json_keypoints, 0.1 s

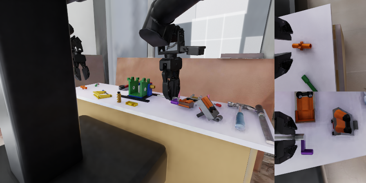R 196 -250 62, 7 -8 -99, -97 23 -8, 13. L 219 405 75, -2 -25 -97, 100 -8 -1, 30. Camera -368 -459 231, 80 55 -25, 57 -82 0
{"right": {"points": [187.9, -240.8, 180.9, 211.8, -253.7, 62.9, 180.2, -246.1, 60.2]}, "left": {"points": [222.5, 435.0, 191.3, 244.4, 403.0, 75.0, 194.5, 406.9, 75.3]}}

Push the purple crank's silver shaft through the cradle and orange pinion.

{"right": {"points": [188.1, -240.8, 180.9, 205.8, -252.2, 62.4, 186.4, -247.6, 60.7]}, "left": {"points": [222.3, 433.3, 185.2, 244.9, 401.0, 69.0, 193.7, 405.2, 69.2]}}
